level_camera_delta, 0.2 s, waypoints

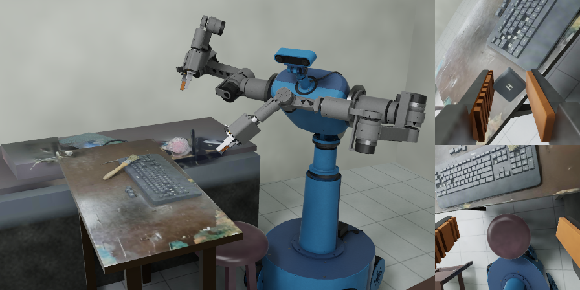R -141 474 2029, -28 89 -37, -29 29 91, 68. L 14 608 1625, -75 64 -13, 31 52 80, 22. Base. Camera 784, 0 34 94, 100 0 0

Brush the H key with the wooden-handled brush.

R500500500 L500501500500500500496 B500500524
